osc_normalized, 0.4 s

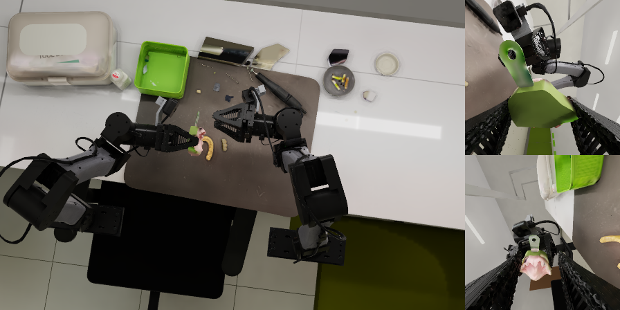R 289 -32 161, 0 100 -2, -23 -2 -97, 53. L 224 17 188, 2 -100 -1, -16 -2 99, 77. Camera 49 -103 1337, 13 2 -99, 13 -99 0

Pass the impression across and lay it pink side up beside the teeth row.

[-0.001, -0.001, -0.002, 0.000, 0.000, 0.000, -0.15, -0.002, -0.003, -0.010, 0.004, 0.008, -0.008, 0.23]
